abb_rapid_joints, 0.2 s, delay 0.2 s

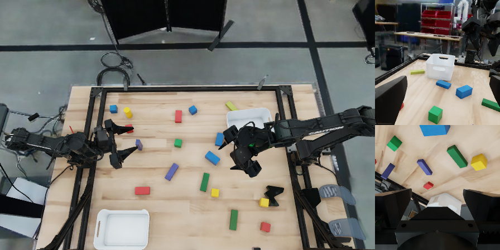R joints 5 69 49 -30 -2 -33, -38 -131 179, -10 64 -76, -79 -51 -33, 79. L joints -12 3 0 4 -28 -3, 33 221 205, 28 -96 1, -96 -28 7, 79. Camera -314 2 1072, 42 1 -91, 0 -100 -2
T_ROB_R: MoveAbsJ [4.8,69.0,49.1,-30.1,-2.4,-32.8], vmax, fine, tool0;
T_ROB_R: g_MoveTo 79.4;
T_ROB_L: MoveAbsJ [-11.9,3.1,-0.1,4.5,-27.8,-3.4], vmax, fine, tool0;
T_ROB_L: g_MoveTo 79.4;

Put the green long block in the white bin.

T_ROB_R: MoveAbsJ [6.5,92.7,68.8,-42.5,-4.8,-47.5], vmax, fine, tool0;
